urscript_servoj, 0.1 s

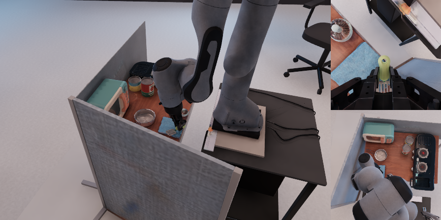R joints -8 -4 48 -172 11 157 117, 199 148 50, -18 -12 -98, -73 68 5, 17. Camera 30 898 836, 22 -71 -67, -96 -30 1
servoj([-0.1451, -0.0734, 0.8399, -3.0043, 0.1878, 2.7315, 2.0355])
rq_move(203)

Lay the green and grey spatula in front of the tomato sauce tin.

servoj([-0.0514, -0.2989, 0.7688, -3.0158, 0.4002, 2.5419, 1.8855])
rq_move(254)
